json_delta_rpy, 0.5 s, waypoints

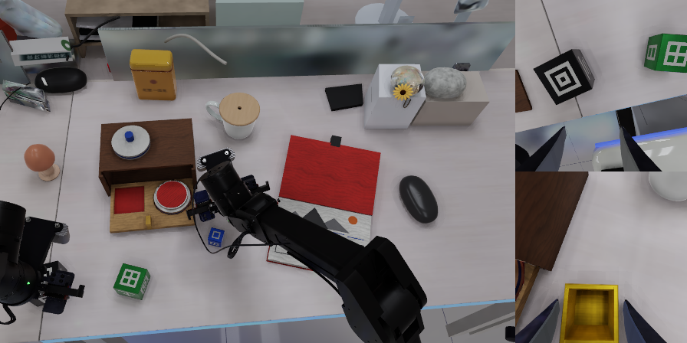R 461 7 20, 61 19 -77, 30 -95 1, 57. L 235 297 130, 14 -3 -99, -22 -98 0, 50. Camera 30 15 865, 49 -9 -86, -7 -100 7

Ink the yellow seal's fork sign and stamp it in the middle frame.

{"right": {"position": {"x": 2.5, "y": 0.4, "z": 0.5}, "rotation": {"roll": 0.5, "pitch": -0.2, "yaw": -0.5}, "grip": 0.00}, "left": {"position": {"x": 0.1, "y": 0.0, "z": 0.0}, "rotation": {"roll": 0.0, "pitch": 0.0, "yaw": 0.1}}}
